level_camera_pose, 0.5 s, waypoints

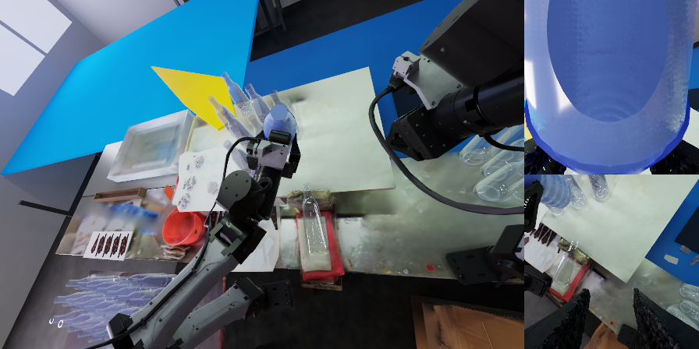R 109 357 221, -38 83 40, 85 16 50, 48. L -115 372 304, 28 2 96, 88 38 -27, 67. Camera 702, -35 82 46, 92 39 0
R527589305462583540585516550048 L471593326528502596588538473067

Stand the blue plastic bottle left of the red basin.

R529589304462583540586516549048 L437594314511524596598513486027
